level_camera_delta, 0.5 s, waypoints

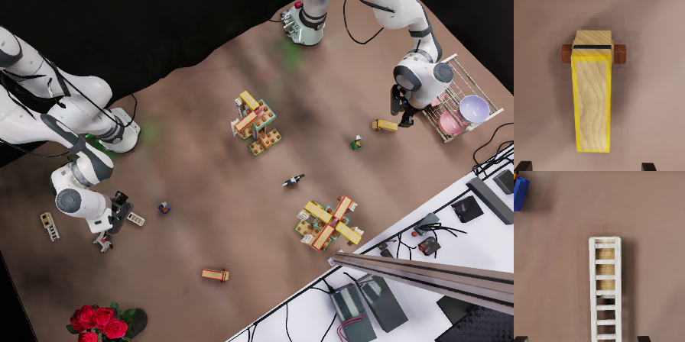R -551 1188 109, -2 100 0, -47 -1 -88, 65. L 626 1206 517, 7 100 -2, 12 1 99, 66. Camera 1329, 0 97 23, 100 0 0

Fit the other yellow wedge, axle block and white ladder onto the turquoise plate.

R488520498500499497501 L500500500500500500499
